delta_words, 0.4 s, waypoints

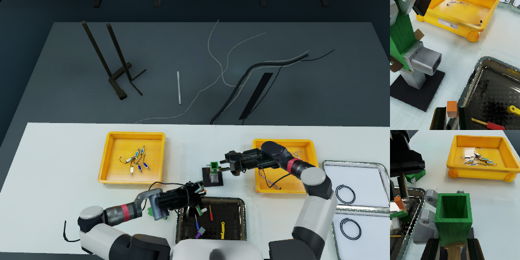R 112 1121 371, -86 50 -5, -6 -1 100, 25. L 18 1166 253, 78 55 31, 42 -9 -91, 9. Camera 1309, -2 89 45, 100 2 0

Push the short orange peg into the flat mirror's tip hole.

R right 1 down 1 tipaway 0 close 1 L right 15 up 32 away 46 tipaway 40 cw 17 tipleft 7 close 9
